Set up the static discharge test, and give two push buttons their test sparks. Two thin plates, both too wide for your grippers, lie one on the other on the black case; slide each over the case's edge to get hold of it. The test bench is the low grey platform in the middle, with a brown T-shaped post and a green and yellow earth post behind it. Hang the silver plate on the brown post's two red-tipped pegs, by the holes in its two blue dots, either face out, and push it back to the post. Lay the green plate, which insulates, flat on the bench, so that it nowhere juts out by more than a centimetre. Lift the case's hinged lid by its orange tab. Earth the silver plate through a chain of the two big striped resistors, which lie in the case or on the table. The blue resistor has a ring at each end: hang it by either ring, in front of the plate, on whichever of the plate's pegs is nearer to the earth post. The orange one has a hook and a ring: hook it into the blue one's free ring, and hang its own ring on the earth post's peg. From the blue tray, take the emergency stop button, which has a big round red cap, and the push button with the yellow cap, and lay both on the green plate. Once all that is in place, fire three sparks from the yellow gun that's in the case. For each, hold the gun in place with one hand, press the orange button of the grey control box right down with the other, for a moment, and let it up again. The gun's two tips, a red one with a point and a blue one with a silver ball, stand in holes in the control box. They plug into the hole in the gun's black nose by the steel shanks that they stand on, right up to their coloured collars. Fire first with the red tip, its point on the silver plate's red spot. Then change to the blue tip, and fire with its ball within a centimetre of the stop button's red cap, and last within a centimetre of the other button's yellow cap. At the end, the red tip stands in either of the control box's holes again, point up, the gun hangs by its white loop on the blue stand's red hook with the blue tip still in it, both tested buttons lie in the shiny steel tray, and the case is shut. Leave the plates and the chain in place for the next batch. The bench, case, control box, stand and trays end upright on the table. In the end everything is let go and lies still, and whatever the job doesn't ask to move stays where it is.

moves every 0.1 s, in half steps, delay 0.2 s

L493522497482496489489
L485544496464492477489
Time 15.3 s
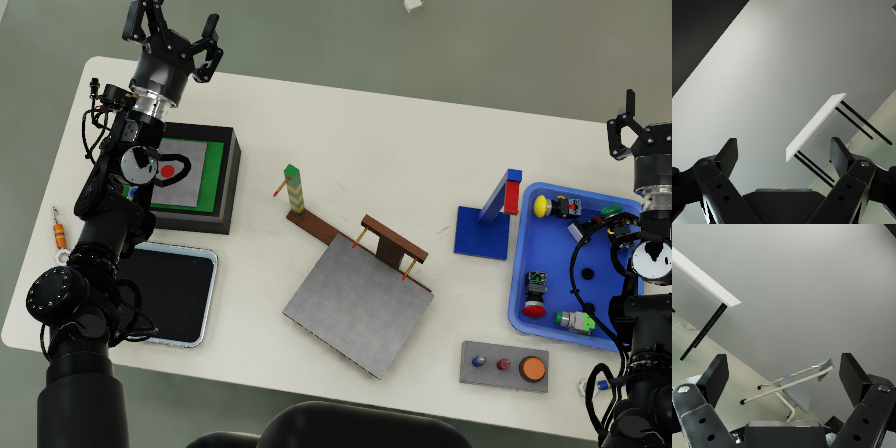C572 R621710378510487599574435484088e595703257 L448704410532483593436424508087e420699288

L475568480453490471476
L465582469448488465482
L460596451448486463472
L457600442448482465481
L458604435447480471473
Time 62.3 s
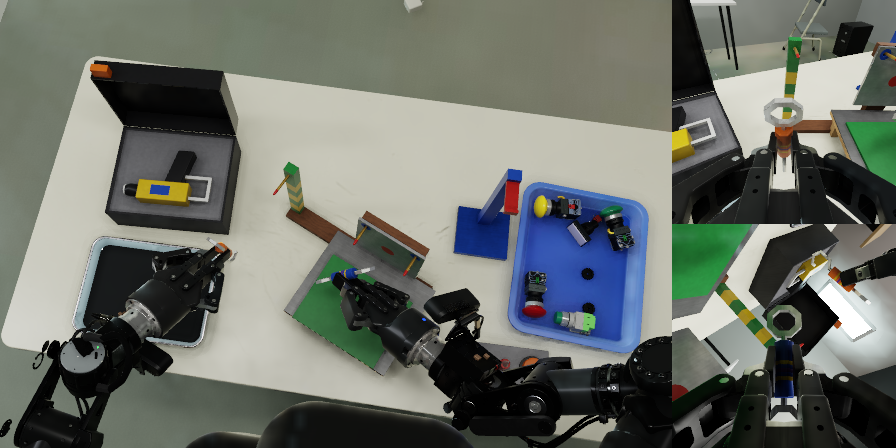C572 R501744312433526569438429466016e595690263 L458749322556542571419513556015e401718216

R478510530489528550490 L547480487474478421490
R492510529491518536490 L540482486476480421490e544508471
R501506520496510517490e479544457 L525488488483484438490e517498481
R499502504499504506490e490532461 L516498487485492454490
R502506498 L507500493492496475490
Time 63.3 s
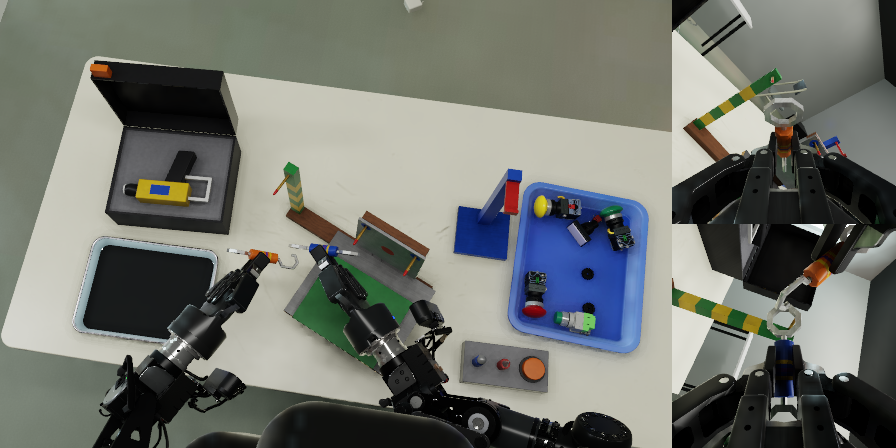C572 R494744321446504584470406485016e585723245 L473741317561508579454585527015e419724206

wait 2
R503500510
R509502517
R513500520 L507502507e480498515
R515502520e496514476 L514504512e479502523
R515502520e496518470 L518504513
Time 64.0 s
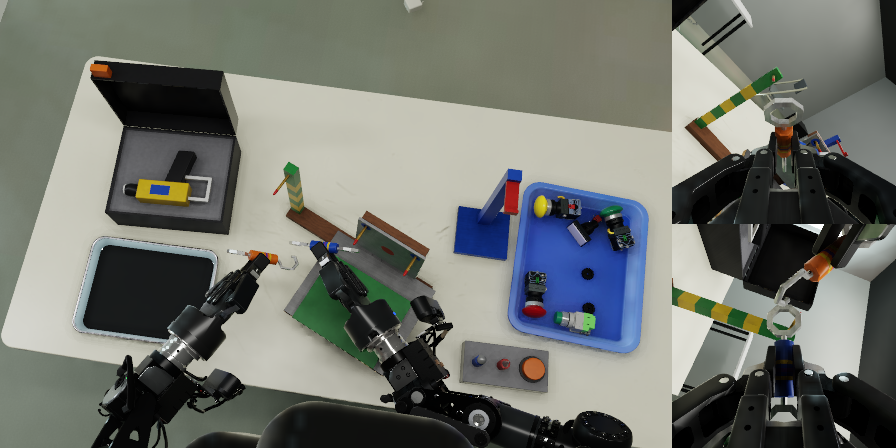C572 R494744323445504584470406485016e585723244 L473742317561509579454585526015e418724206

R519510519 L518502513
R512508514 L518502515
R510508513 L518502515502500500490e490506526
R505504507 L512500510e487502518
R503500504e495508491 L505500503
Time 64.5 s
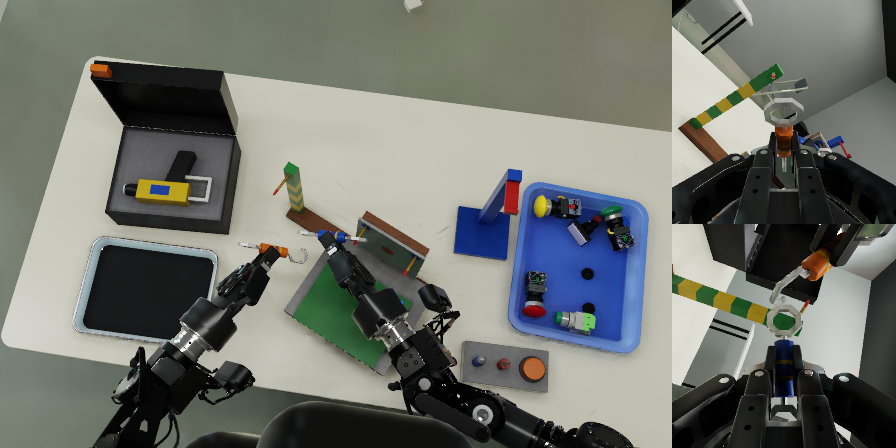C572 R497745327445504584469406485016e585725241 L477743320561509579454585526015e416725211

Re495508491
hold
hold
hold
hold
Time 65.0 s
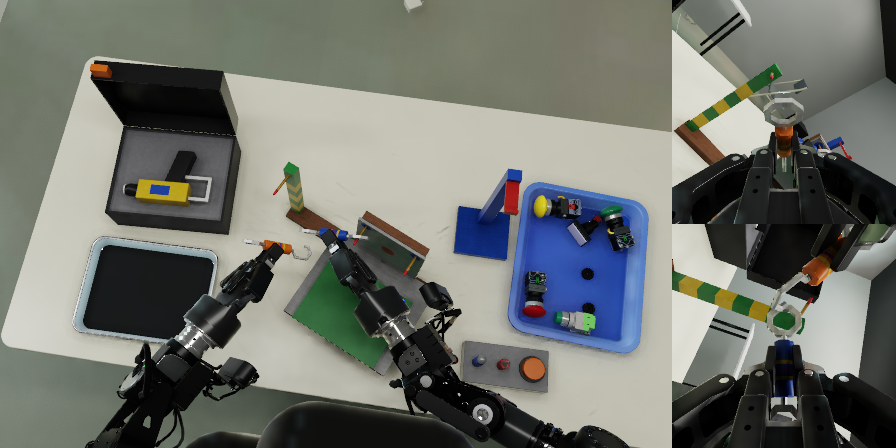C572 R498745328445504584469406484016e584725240 L478743321561508579454584527015e415726213

L501498510502502500490
L503496522502504500490
L502494526
L502492524
L503494520e486500526
L503494520e484500527
L501494518
